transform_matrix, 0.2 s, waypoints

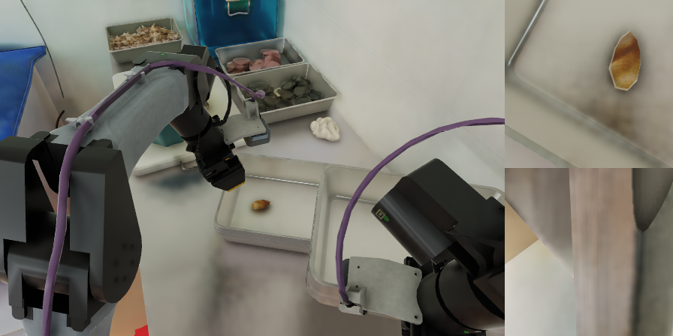R 185 -138 185, 26 -5 -96, 94 -20 27, 12. L 467 97 137, 19 -37 -91, -93 -35 -6, 56. Camera 20 52 595, 70 1 -71, 1 -100 0
right matrix: 0.208 0.942 0.264 0.185 0.978 -0.201 -0.051 -0.138 0.005 0.269 -0.963 0.185; gripper: 0.012
left matrix: 0.302 -0.934 0.193 0.467 -0.860 -0.354 -0.368 0.097 0.412 -0.055 -0.910 0.137; gripper: 0.056

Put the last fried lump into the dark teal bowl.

right matrix: 0.252 0.861 0.442 0.215 0.966 -0.254 -0.056 -0.139 0.064 0.441 -0.895 0.213; gripper: 0.000
left matrix: 0.306 -0.944 0.120 0.456 -0.868 -0.329 -0.371 0.094 0.390 0.009 -0.921 0.129
